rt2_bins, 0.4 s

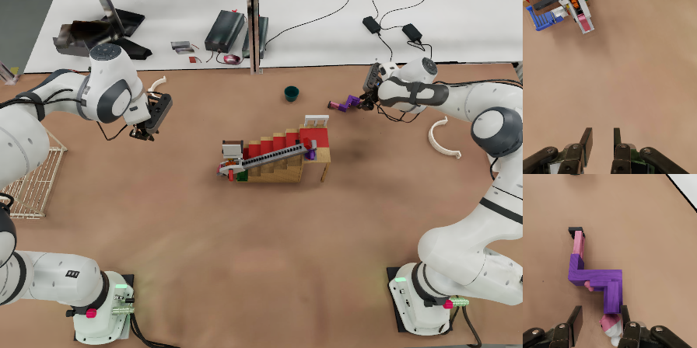R 745 -441 53, 29 39 -87, 90 -41 12, 45. L 451 336 288, 0 0 -100, -93 38 0, 26. Camera -157 -10 1206, 44 0 -90, -2 -100 -1

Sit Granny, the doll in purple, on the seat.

0 131 132 120 128 128 128 126 128 128 128 128 128 128 178
